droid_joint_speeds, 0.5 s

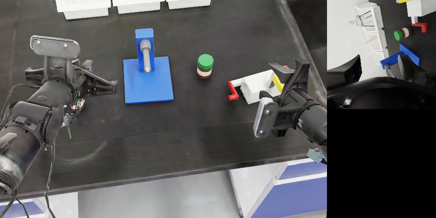R joints 6 87 -41 -22 -20 -55, 427 -233 204, 90 23 -37, -42 19 -89, 59. L joints -19 95 -71 4 10 -5, 478 144 259, 83 -27 -48, 31 95 0, 6. Camera 13 50 819, 52 -7 -85, -14 -99 0

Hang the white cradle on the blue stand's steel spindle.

[-0.23, 0.12, -0.08, -0.73, 0.06, -0.73, 0.35, 0.00, 0.00, 0.01, 0.02, 0.00, -0.02, 0.93]
